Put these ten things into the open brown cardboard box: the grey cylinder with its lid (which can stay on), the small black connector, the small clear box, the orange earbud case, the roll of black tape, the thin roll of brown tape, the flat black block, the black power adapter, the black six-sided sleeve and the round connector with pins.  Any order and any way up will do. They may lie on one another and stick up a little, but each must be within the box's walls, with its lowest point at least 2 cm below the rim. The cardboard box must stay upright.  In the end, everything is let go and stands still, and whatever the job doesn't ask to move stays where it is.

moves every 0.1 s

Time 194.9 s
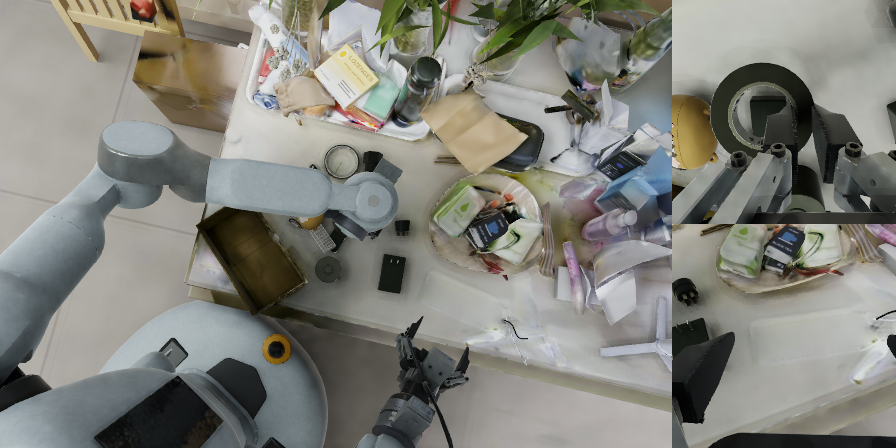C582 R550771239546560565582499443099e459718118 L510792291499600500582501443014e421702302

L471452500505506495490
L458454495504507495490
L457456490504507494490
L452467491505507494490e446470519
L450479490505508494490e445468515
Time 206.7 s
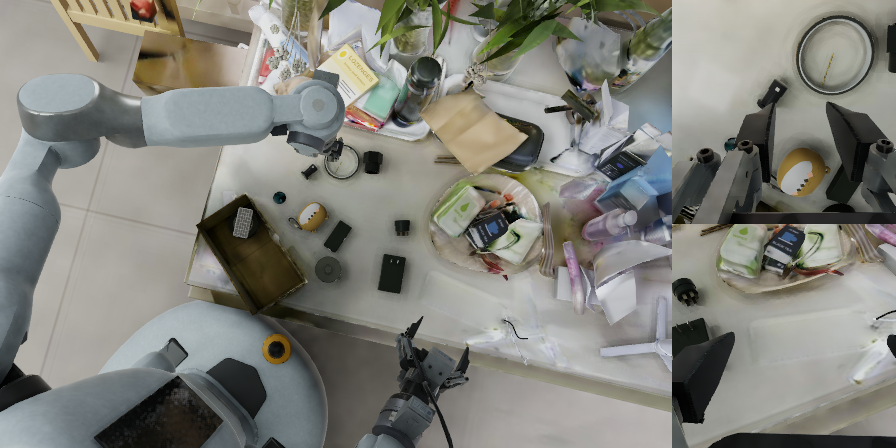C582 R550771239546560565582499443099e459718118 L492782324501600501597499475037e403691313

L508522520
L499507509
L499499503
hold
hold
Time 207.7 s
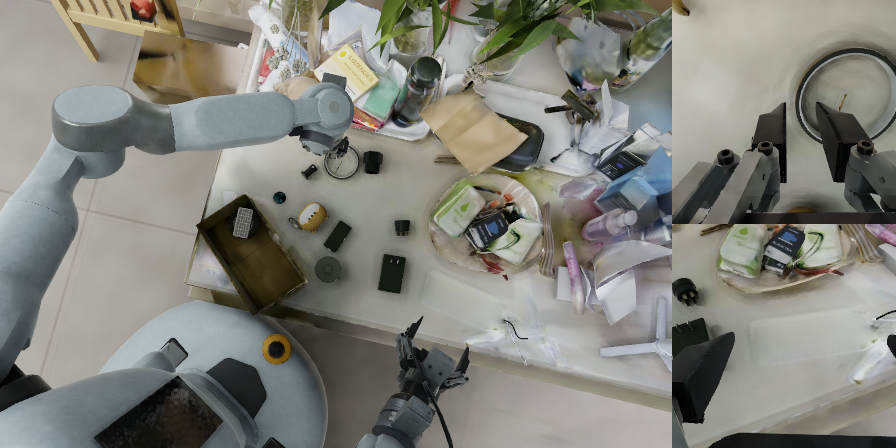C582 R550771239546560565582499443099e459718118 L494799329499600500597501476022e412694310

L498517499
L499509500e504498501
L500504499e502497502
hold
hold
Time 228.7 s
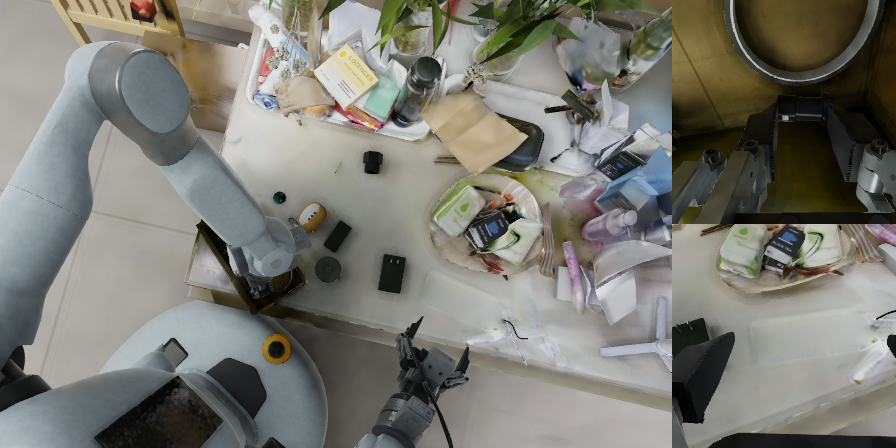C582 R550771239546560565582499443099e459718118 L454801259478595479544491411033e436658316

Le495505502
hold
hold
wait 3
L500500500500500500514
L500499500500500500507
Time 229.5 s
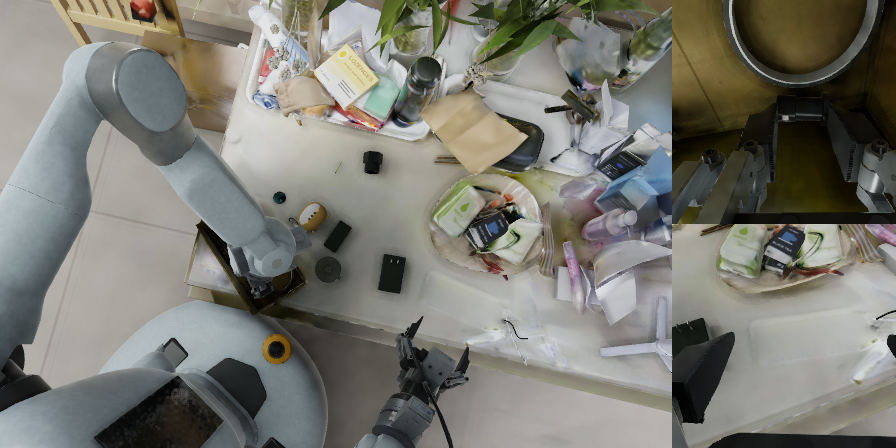C582 R550771239546560565582499443099e459718118 L454801259479595479544491411036e434659317

L500494500500500500506
L499489501
L500475502e483488507
L499465502e478482509
L515454503501503495500
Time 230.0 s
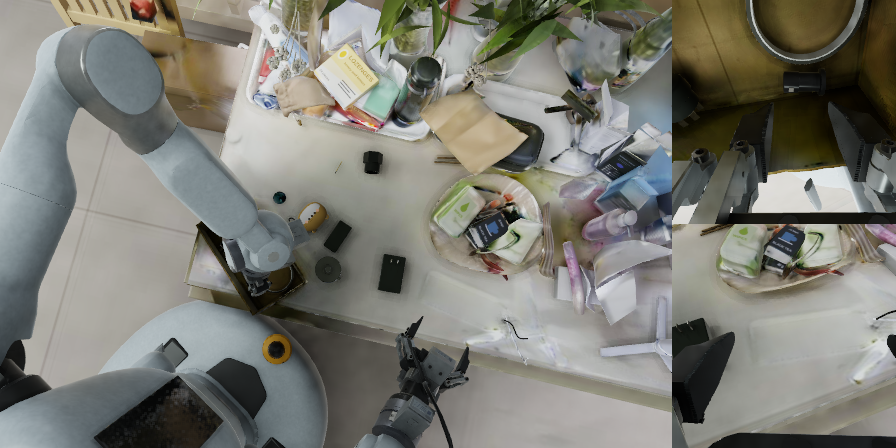C582 R550771239546560565582499443099e459718118 L455790261479596480544491411039e429653319

L528448506503507491500
L547460509506511486500
L557476509508514484500e507488497
L562494508509515484500e517504494
L563505508509514484500
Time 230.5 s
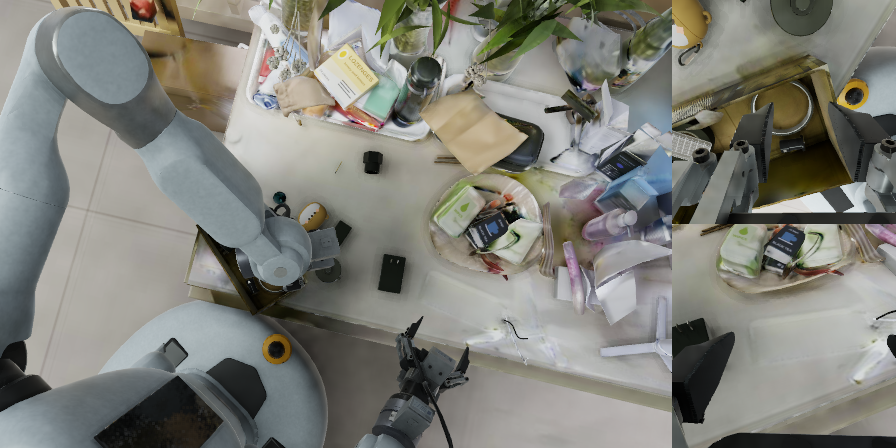C582 R550771239546560565582499443099e459718118 L478777266499600494524494403039e430644319

L551521506508511488500
L542530505507509490500
L521521503503504495500
L503508502e499511500
Le496505502
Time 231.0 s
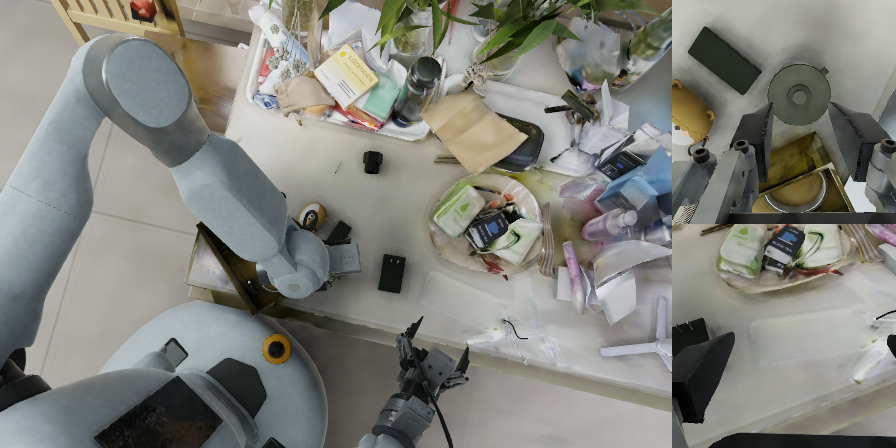C582 R550771239546560565582499443099e459718118 L495785268513599502511501401039e439652315

hold
hold
hold
L500507499500500500534
L501515499500500500534
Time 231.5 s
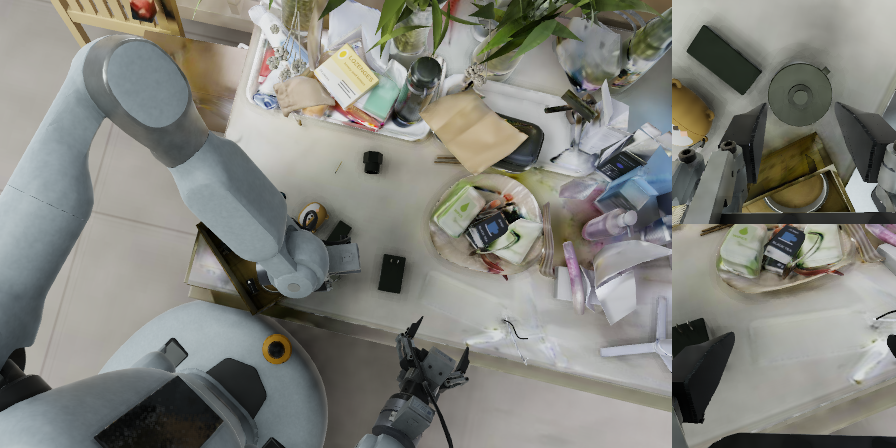C582 R550771239546560565582499443099e459718118 L495787268514599502511501401057e438654315

L500524499500500500524
L499528500500500501507
L498525501e496527498
L500521501e492525500
L499515501
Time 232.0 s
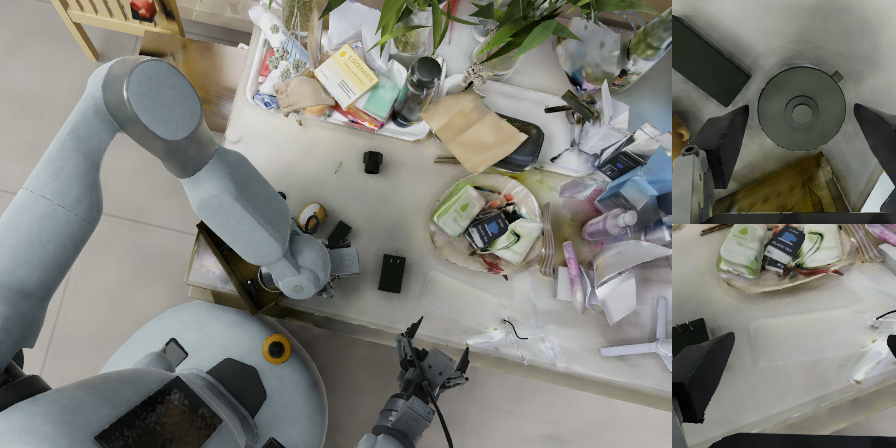C582 R550771239546560565582499443099e459718118 L494798267513599502511501401072e439664314

L500511501
L501505501
L500502499
hold
hold
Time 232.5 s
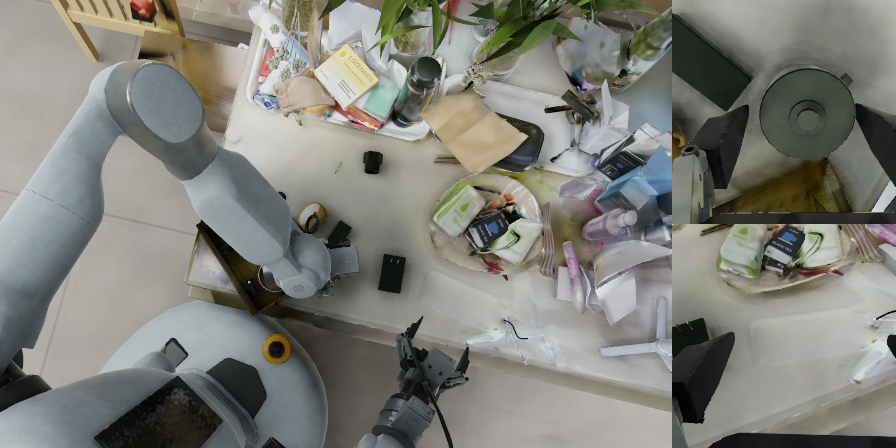C582 R550771239546560565582499443099e459718118 L495800268513599502511501401072e438665314

L500501499500500500460
L500501499500500500460
L500501499500500500460
L500500500500500500460
L500500500500500500460
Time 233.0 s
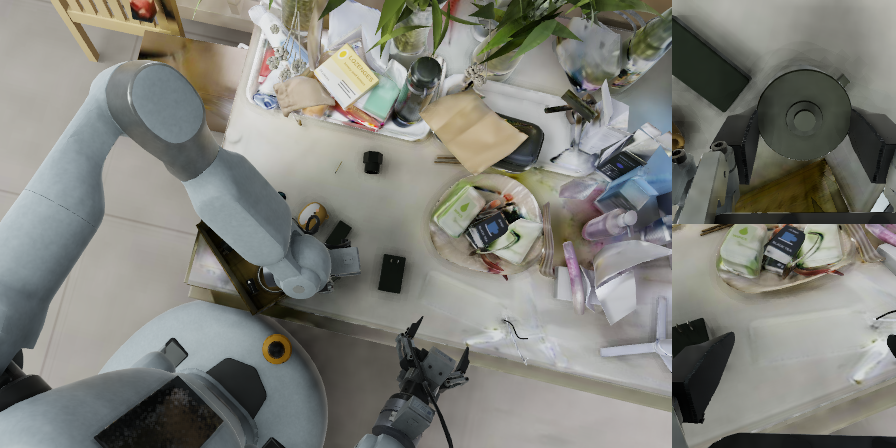C582 R550771239546560565582499443099e459718118 L495800268513599502511501401054e439665314

L500500500500500500460
L500494500
L500488500
L500472500
L500459501
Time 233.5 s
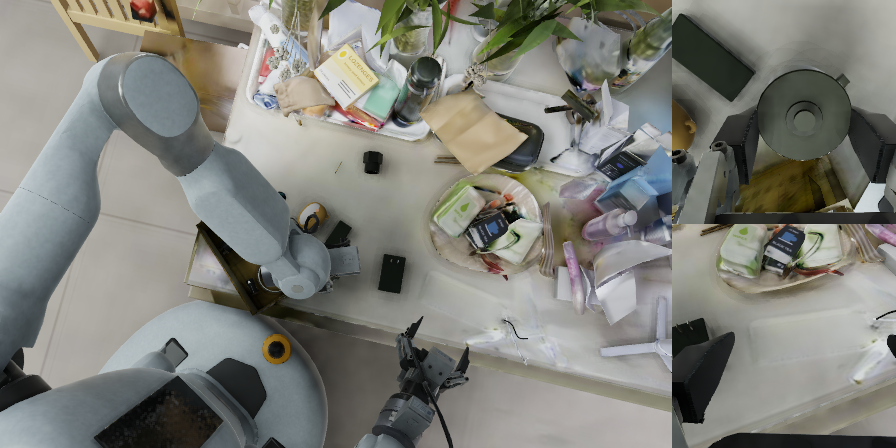C582 R550771239546560565582499443099e459718118 L494793268512599502511501401054e437660315

L500446499e481471512
L497441498500502499490e479467511
L479446494499507499490
L460453492499512499490
L440479489499515500490
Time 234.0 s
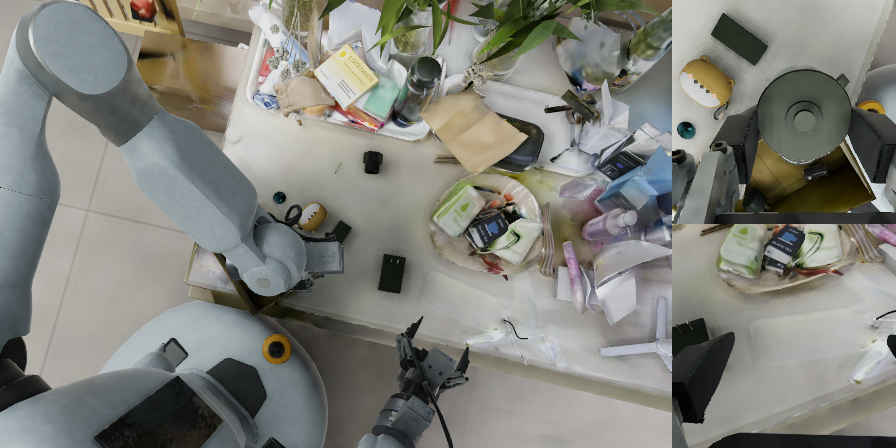C582 R550771239546560565582499443099e459718118 L485768268515599502500501400054e424646321

L433501486499517500490e464486507
L444529487499512502490e486505503
L466544492499507501490
L484553497500503501490
L493554500
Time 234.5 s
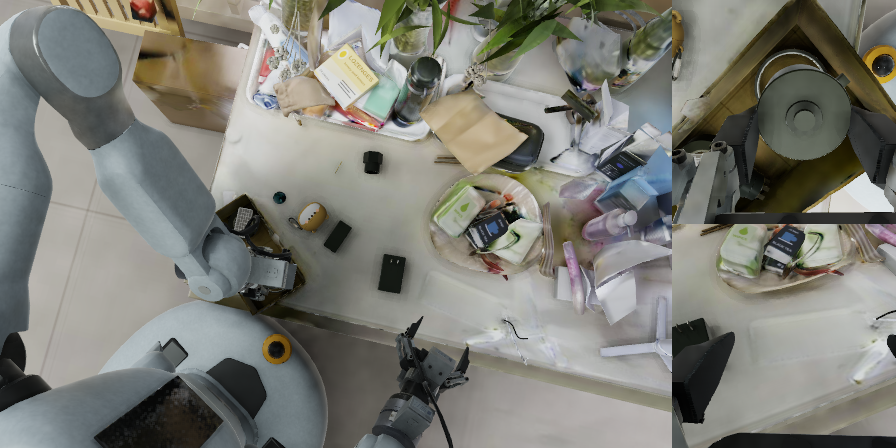C582 R550771239546560565582499443099e459718118 L466786264514599499484501401054e419652322

L500542501
L498532503
L500522502
L499516501
L500508501
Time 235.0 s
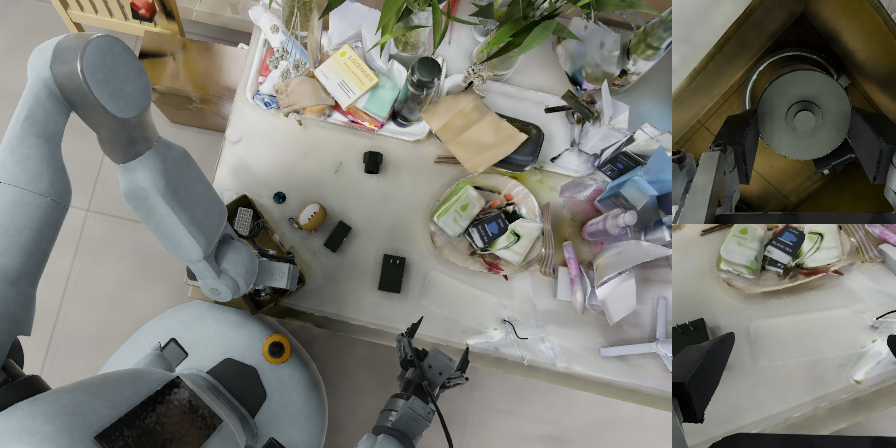C582 R550771239546560565582499443099e459718118 L466798264514599499485501401054e423661320

L499503501
hold
hold
hold
L500499500500500500514
L500499500500500500508
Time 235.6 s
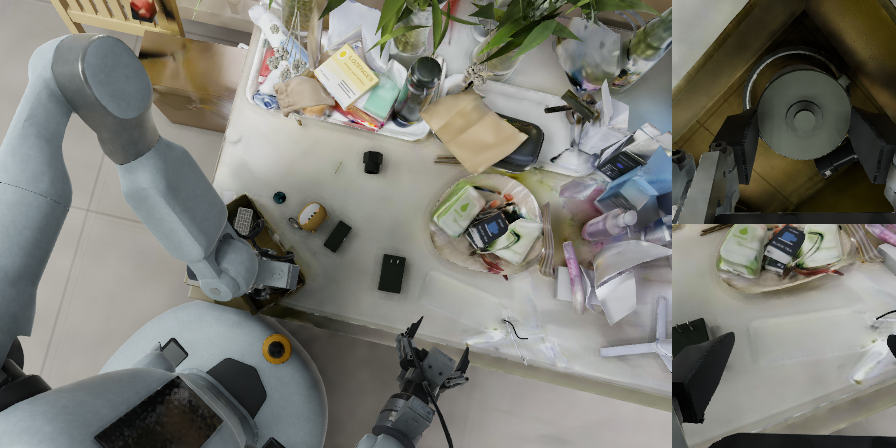C582 R550771239546560565582499443099e459718118 L466799264514599499485501401058e423661320

L500494500500500500505
L500489500
L500476500
L500465500
L504457500499498499500
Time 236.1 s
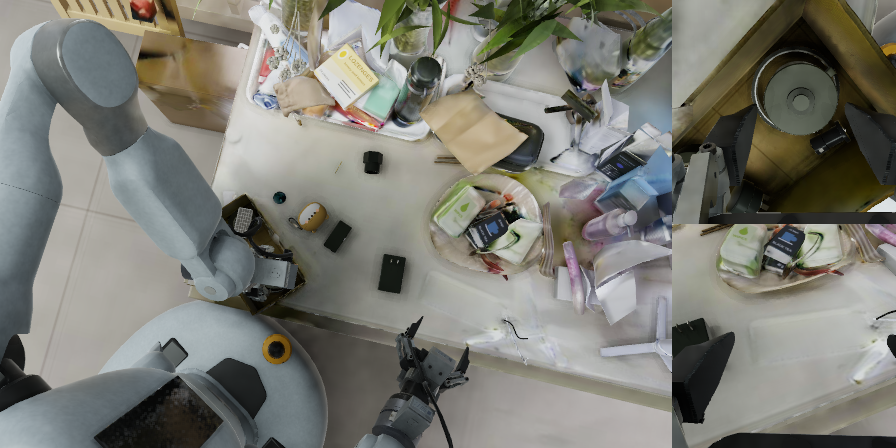C582 R550771239546560565582499443099e459718118 L466791265514599499485501401061e421656321

L505456501499497500500
L516473509499487502500
L526489515498478503500
L536498524498471503500
L540499527498468503500
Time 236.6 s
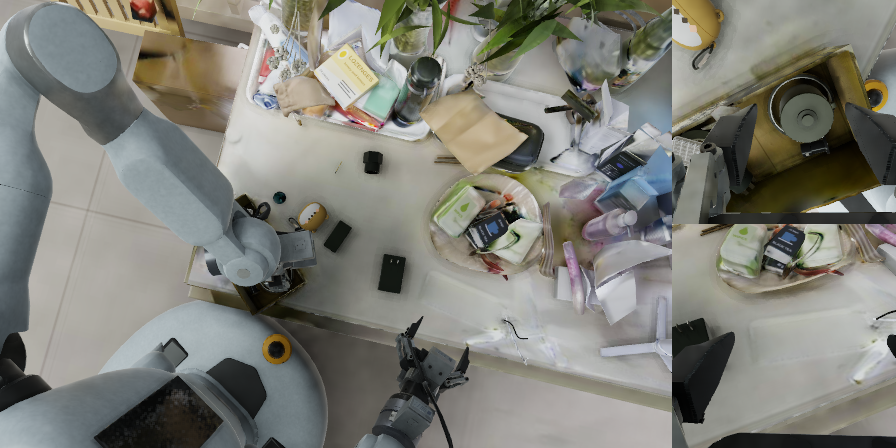C582 R550771239546560565582499443099e459718118 L473779269509600498515497401061e419650322

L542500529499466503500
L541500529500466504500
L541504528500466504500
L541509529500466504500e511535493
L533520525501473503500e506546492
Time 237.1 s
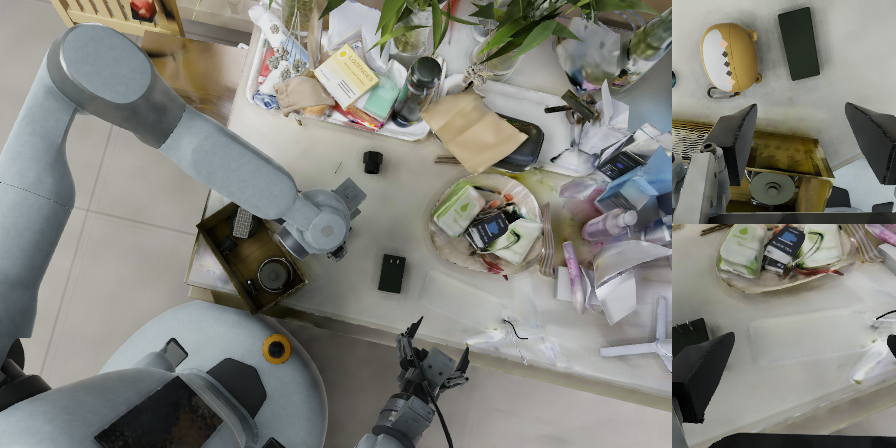C582 R550771239546560565582499443099e459718118 L495782282501600500572499431061e426660319

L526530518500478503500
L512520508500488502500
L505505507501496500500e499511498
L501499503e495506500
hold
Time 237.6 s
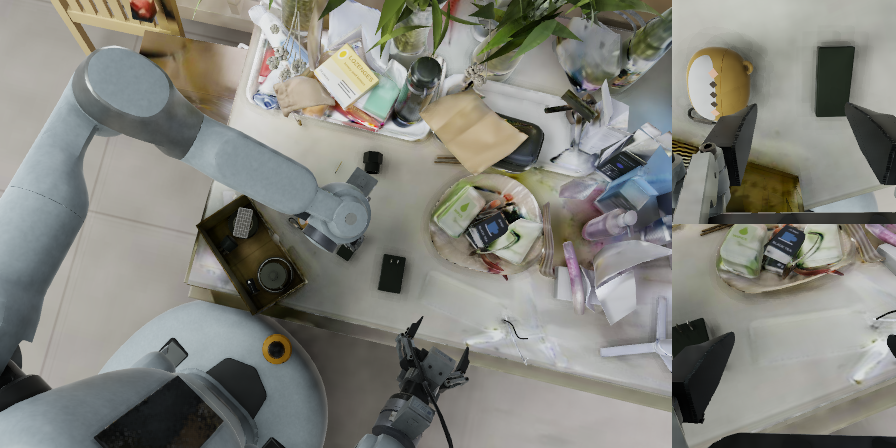C582 R550771239546560565582499443099e459718118 L500789286499600500582501442061e428670317

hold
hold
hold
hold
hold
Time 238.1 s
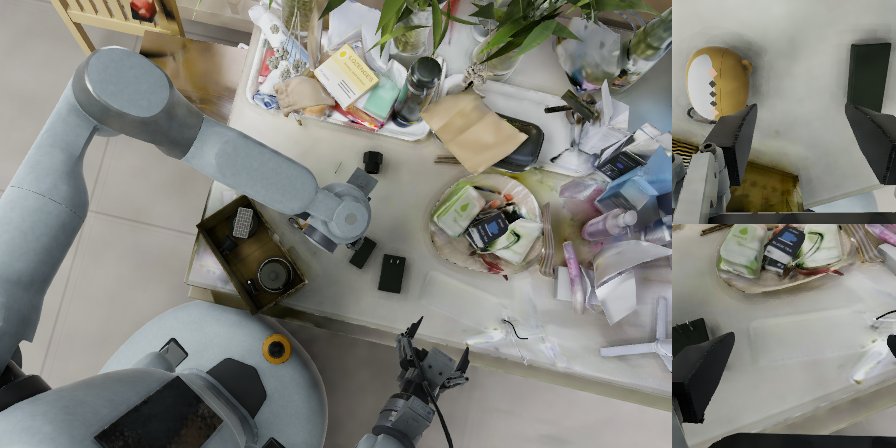C582 R550771239546560565582499443099e459718118 L500788285499600500581501442061e429671316

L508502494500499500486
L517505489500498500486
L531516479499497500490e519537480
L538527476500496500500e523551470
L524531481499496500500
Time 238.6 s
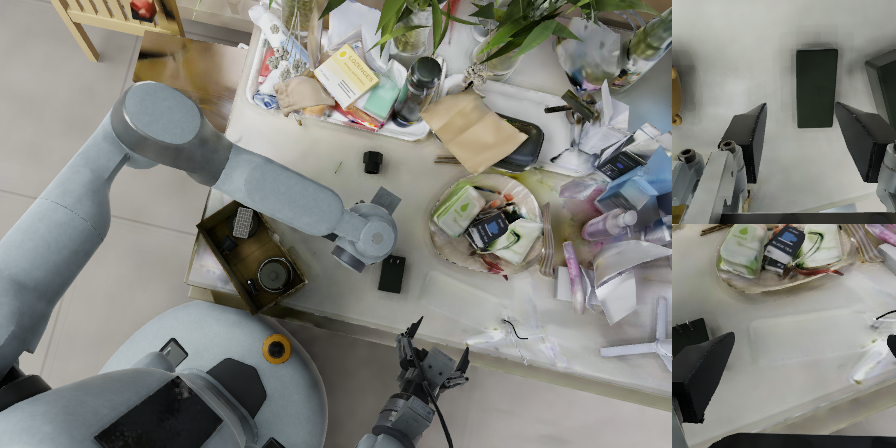C582 R550771239546560565582499443099e459718118 L511796277499600500583500445048e436683309

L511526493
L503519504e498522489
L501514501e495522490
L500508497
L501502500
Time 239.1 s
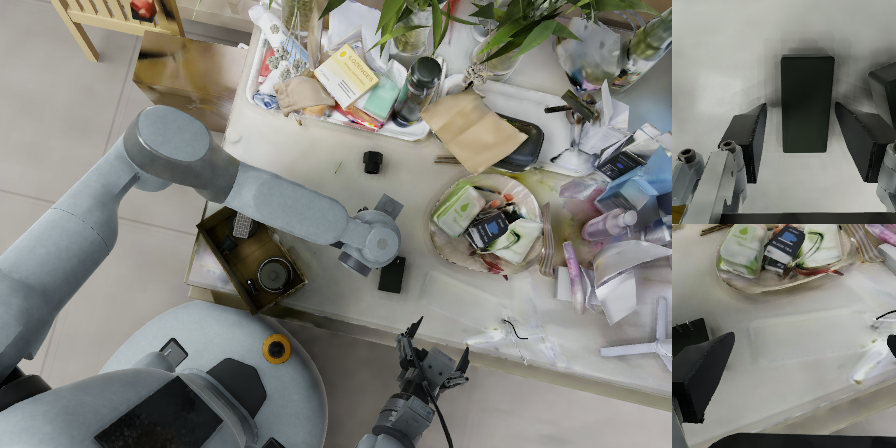C582 R550771239546560565582499443099e459718118 L513803277499600500584501446048e436691304

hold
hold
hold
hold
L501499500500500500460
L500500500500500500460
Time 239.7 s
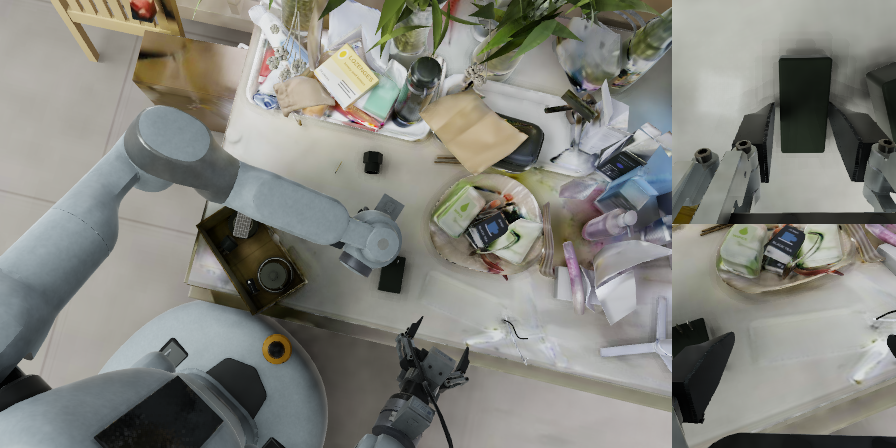C582 R550771239546560565582499443099e459718118 L513803277499600500584500446034e436691304

L500500500500500500462
L500500500500500500470
L500500500500500500470
L500500500500500500470
L499495500
L499489500
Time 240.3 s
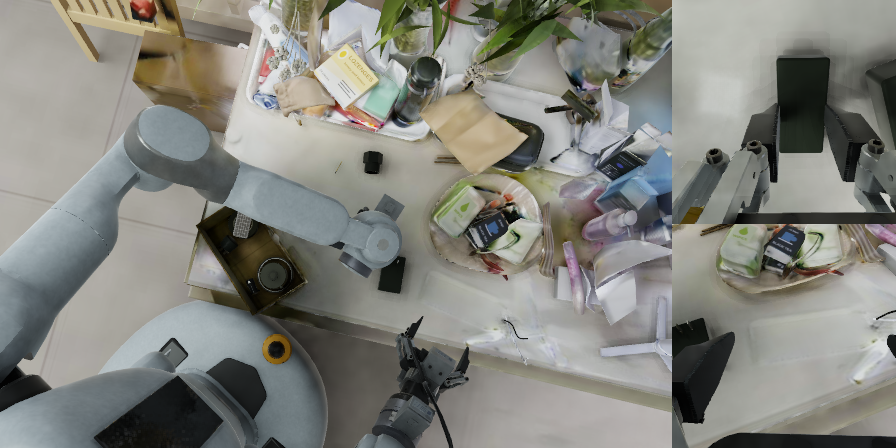C582 R550771239546560565582499443099e459718118 L513802276499600500584501446030e434690305

L483475500500503500490
L468464501500506500490
L450453499500510500490e449482527
L442446493499513499490e441478526
L438455491498514499490
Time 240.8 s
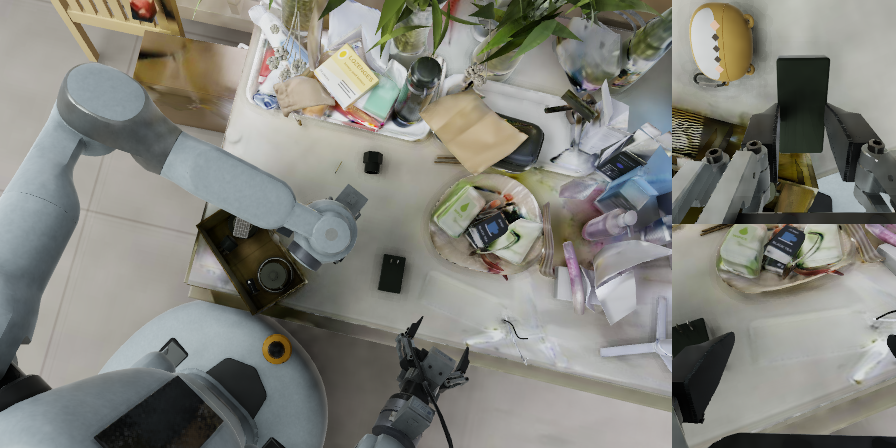C582 R550771239546560565582499443099e459718118 L491782278499600501576501435030e415682315

L439465491499514499490
L435482493500514500490
L434494494499514500490
L440501493498512500490
L447503493499510500490
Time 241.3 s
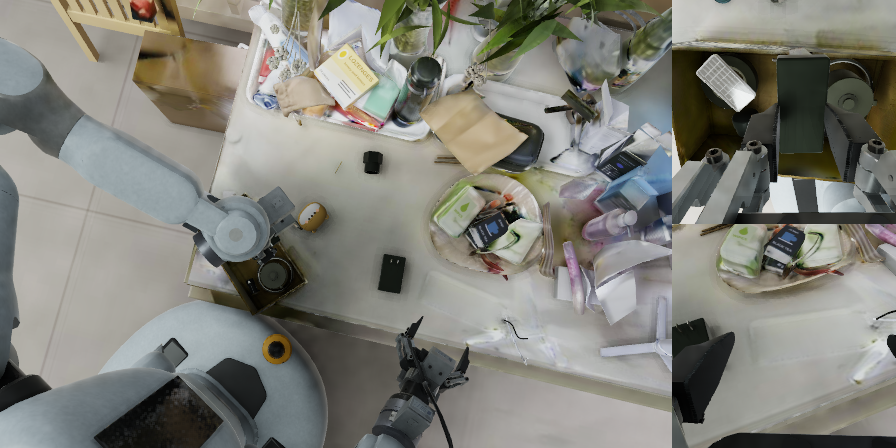C582 R550771239546560565582499443099e459718118 L461776279500600501560501420030e389673319

L470520493499506500490
L488536494e501510497
L496545497e511517497
L496546500
L496539500
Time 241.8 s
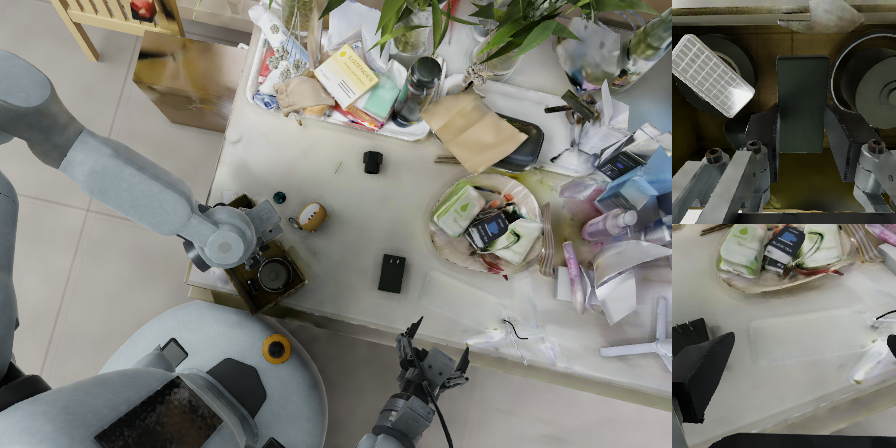C582 R550771239546560565582499443099e459718118 L456794277500600500557500417030e386678318

L496530501
L498520501
L498515500
L499508499
L499504499
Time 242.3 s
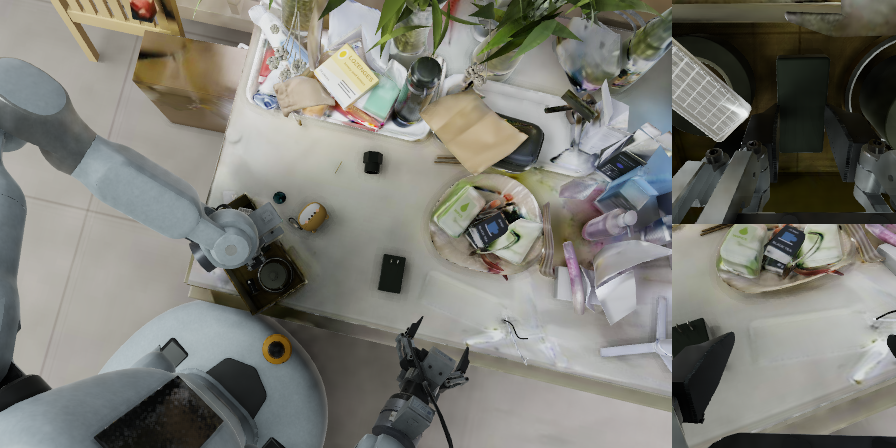C582 R550771239546560565582499443099e459718118 L455801277499600500557501418030e388682316

hold
hold
L499501499
L499501498
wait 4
L499500500500500500514
L500499500500500500507
L500493500500500500506
L500487500
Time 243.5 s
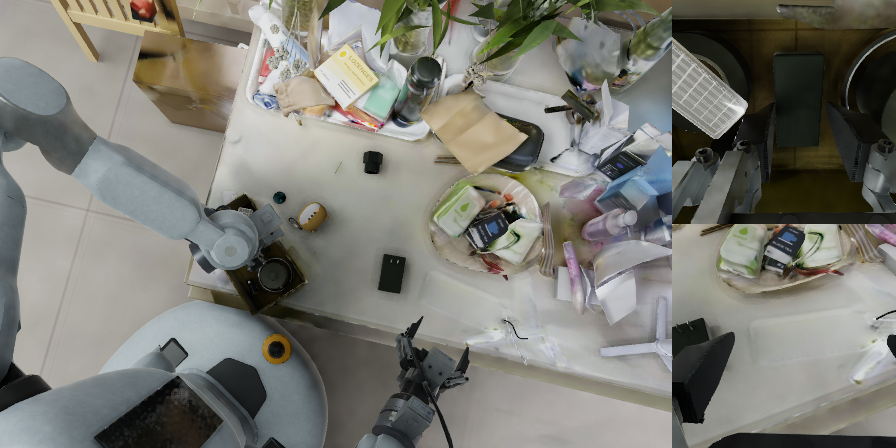C582 R550771239546560565582499443099e459718118 L455800277499600500557500418037e389681317

L500471501
L501458501
L520446498500496499500
L534441495500491499500
L557456493501486498500
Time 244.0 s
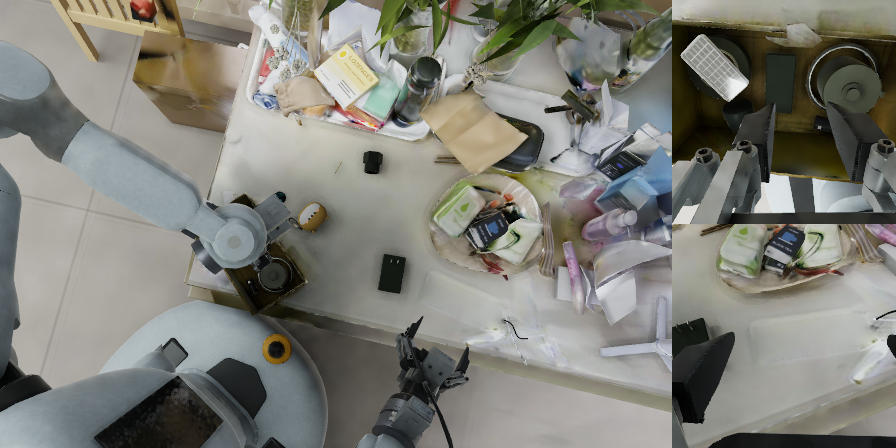C582 R550771239546560565582499443099e459718118 L463778275498600500565501424037e392675319

L567475492501482499500
L571490492500480499500
L571497497501479499500
L569500496501479500500
L569501494500479500500
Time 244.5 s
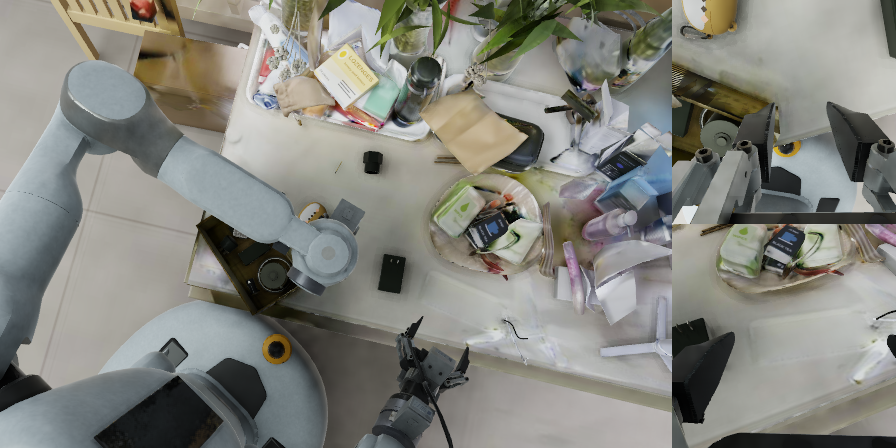C582 R550771239546560565582499443099e459718118 L498774269500600500587500451037e422682314

L569509496500478500500
L568517496500478501500
L557530497500481501500
L549539499500484501500
L524527504500490501500
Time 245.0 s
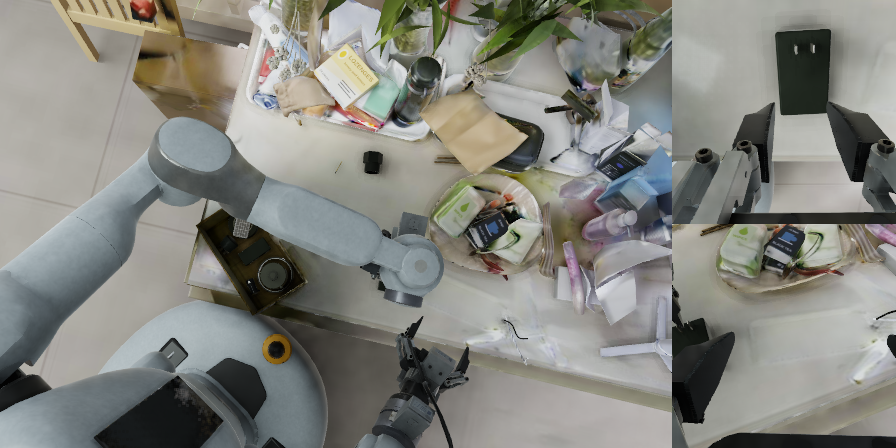C582 R550771239546560565582499443099e459718118 L528785264500600499598500479037e446690299

L506509506501495501500e503509491
L500500506e497506498
hold
hold
hold
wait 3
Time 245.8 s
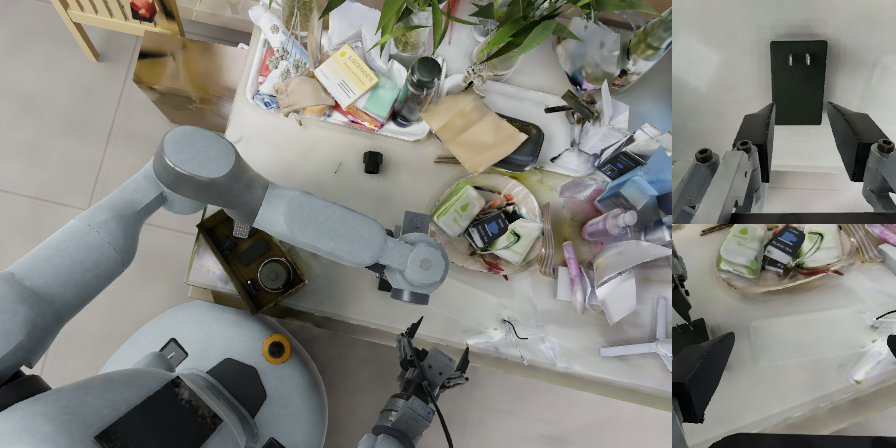C582 R550771239546560565582499443099e459718118 L528786265499600500598501482037e447693296

L500514500500500500528
L500527500500501500528
L498533500500500500520
L498530501500500501505
L498522501
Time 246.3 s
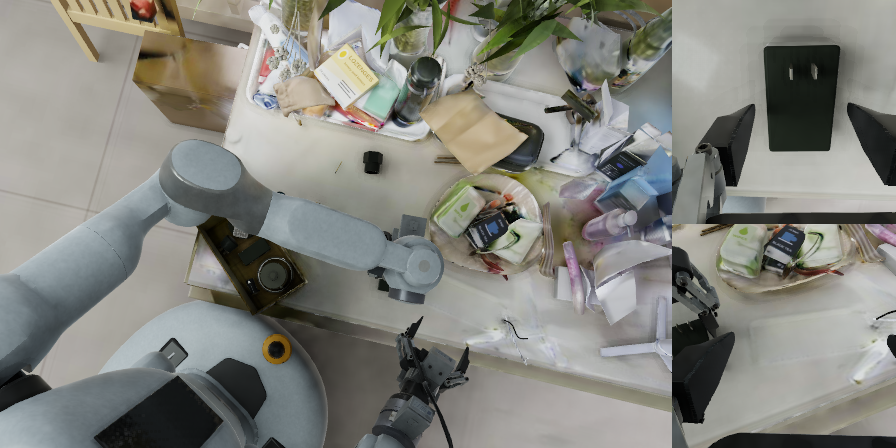C582 R550771239546560565582499443099e459718118 L529797265499600499598501482064e447697293

L499516501e498511491
L499509501e497509495
L499503498
hold
hold
hold
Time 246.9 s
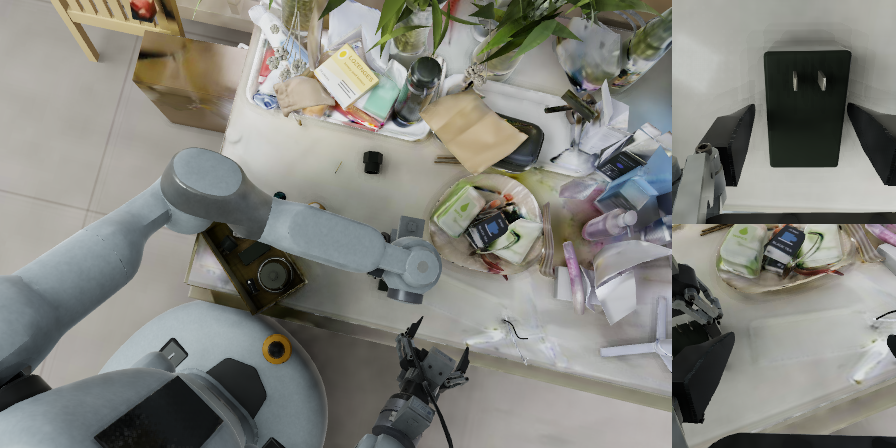C582 R550771239546560565582499443099e459718118 L528801265499600500598501481064e447700290

L501499500500500499460
L501499500500500499460
L500500500500500500460
L500501502500499500460
L500501502500499500460
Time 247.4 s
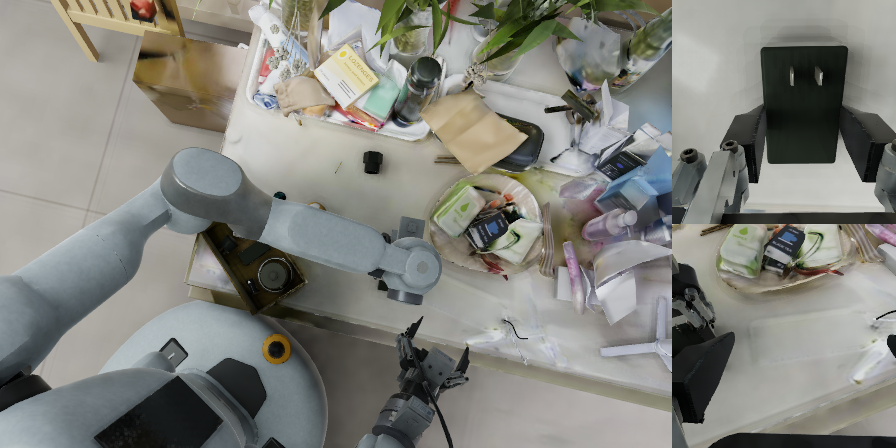C582 R550771239546560565582499443099e459718118 L528801265499600499598501481047e447699291

L500500501500500500460
L498494501
L496487502
L478471504500507500490
L461458506500513499490
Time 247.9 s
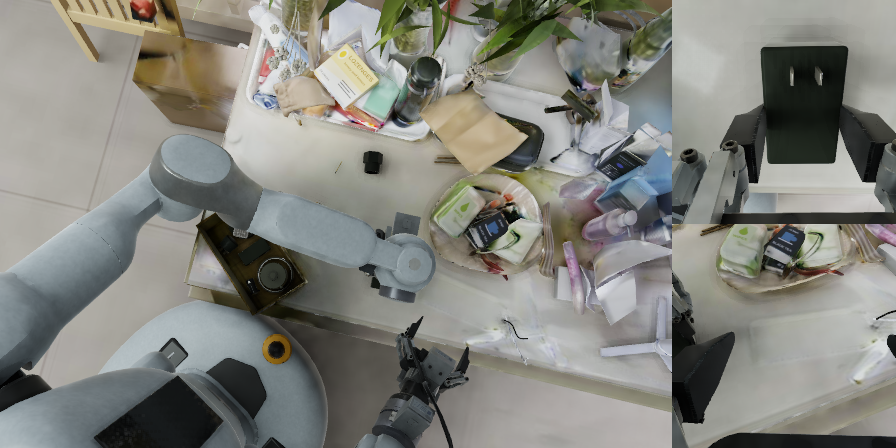C582 R550771239546560565582499443099e459718118 L522793267498600500597501476047e441697296

L450451506500516499490
L446449500499518499490
L441459500499520499490
L436470503500521499490
L429486504500522500490
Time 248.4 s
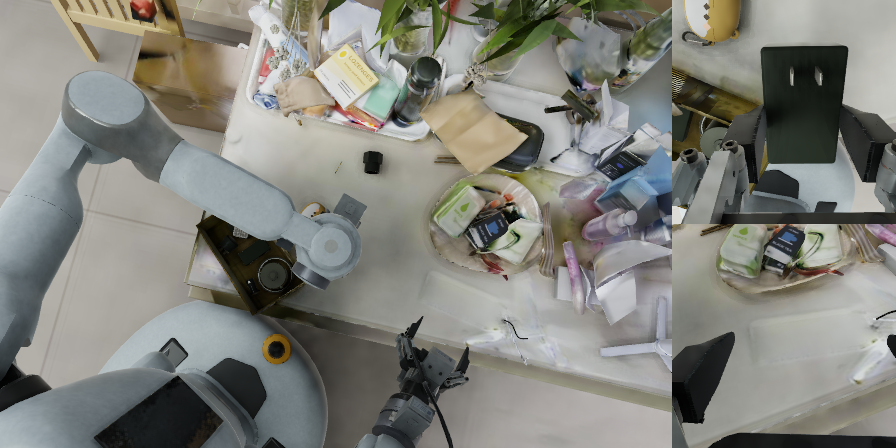C582 R550771239546560565582499443099e459718118 L496775271499600500586501450047e418686313

L427495504500523500490e441471519
L426499504499522500490e439469514
L427498505499522500490
L440503503499518500490
L453508499499514500490
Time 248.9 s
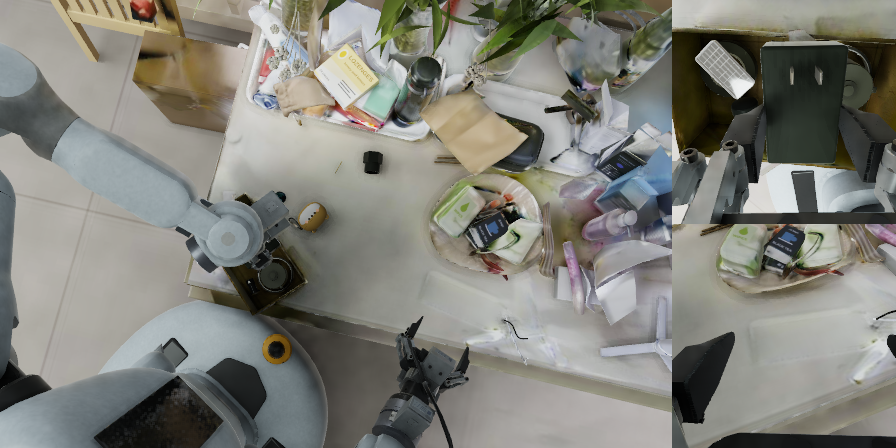C582 R550771239546560565582499443099e459718118 L459775277500600501560501420047e386674319

L476528497499507500490
L489546496
L496546497
L496538501
L498526501
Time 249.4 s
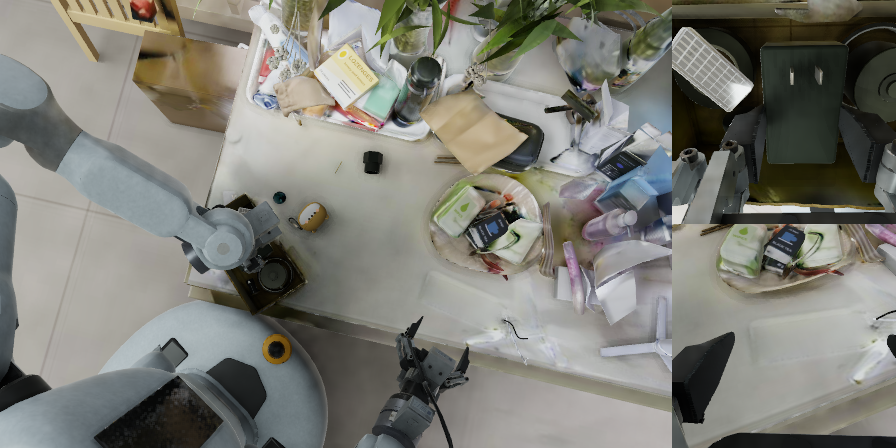C582 R550771239546560565582499443099e459718118 L455793276500600500556500417047e385679317

L498519500
L499510500
L498504499
hold
hold
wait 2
